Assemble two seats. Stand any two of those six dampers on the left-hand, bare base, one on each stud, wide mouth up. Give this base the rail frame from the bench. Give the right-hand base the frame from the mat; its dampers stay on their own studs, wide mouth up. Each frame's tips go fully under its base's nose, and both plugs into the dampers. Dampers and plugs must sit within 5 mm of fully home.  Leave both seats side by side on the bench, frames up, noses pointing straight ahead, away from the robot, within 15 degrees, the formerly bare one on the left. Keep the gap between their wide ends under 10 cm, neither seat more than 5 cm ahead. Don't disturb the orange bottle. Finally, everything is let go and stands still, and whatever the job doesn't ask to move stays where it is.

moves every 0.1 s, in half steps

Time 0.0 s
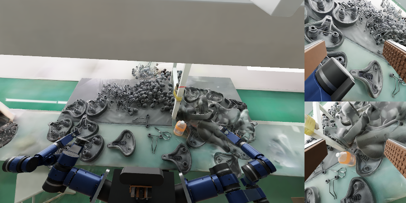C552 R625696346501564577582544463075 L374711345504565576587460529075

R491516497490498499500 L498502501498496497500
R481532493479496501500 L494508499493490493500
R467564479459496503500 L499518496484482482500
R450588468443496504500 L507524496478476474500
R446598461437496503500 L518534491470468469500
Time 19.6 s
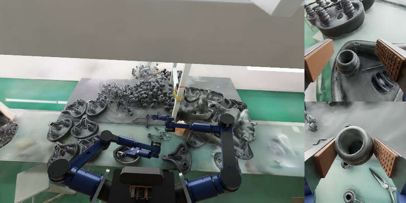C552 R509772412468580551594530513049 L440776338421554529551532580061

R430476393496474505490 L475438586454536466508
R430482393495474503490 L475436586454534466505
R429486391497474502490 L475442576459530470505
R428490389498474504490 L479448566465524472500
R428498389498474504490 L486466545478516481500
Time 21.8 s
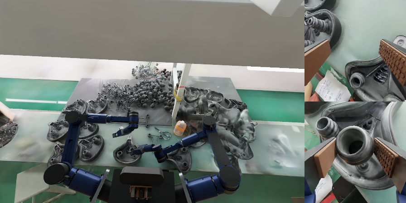C552 R463781334442580517567535565049 L434760359453586518584538540067

R522530476508500495500
R514528481505500497500
R507522488
R500516493
R499514496
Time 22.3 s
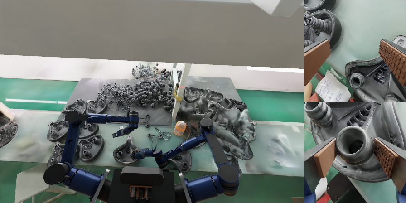C552 R466786330444580520568532566049 L434760359453586518584538540067

R501512497
R501510497
R501510497
R501510497
R501510497
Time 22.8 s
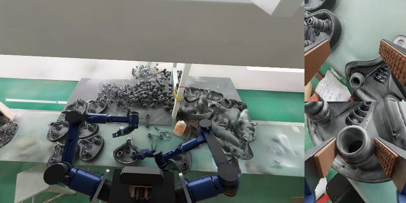C552 R466789329444580520568532566049 L434760359453586518584538540067

R499506498
hold
hold
hold
R500500500500500500514
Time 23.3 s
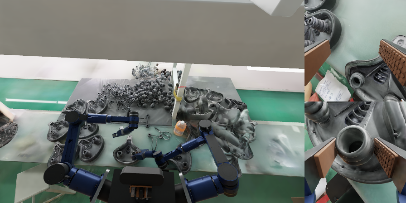C552 R466789329444580520568532566050 L434760359453586518584538540067

R501500502500500500510
R502500499500500500507
hold
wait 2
R503492501
R504484499
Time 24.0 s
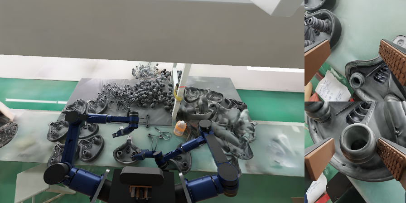C552 R466789328444580519568532566058 L434760359453586518584538540067

R509466496
R516452495
R537454502497510495500
R557460506493520493500
R586474515487534487500
